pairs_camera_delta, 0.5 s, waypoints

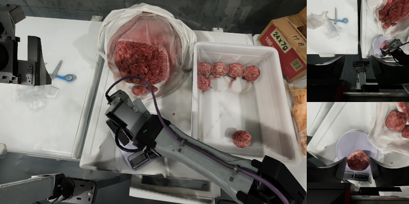R -74 88 640, -35 -8 93, 78 -58 23, 77. L -305 -62 436, 8 -10 99, 99 12 -7, 87. Camera 691, 0 -37 -93

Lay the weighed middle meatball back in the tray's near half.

R: position x=+1 y=+0 z=-3 rotation rx=+0.6 ry=-0.4 rz=+0.1 grip=+1 | L: position x=+0 y=+0 z=+0
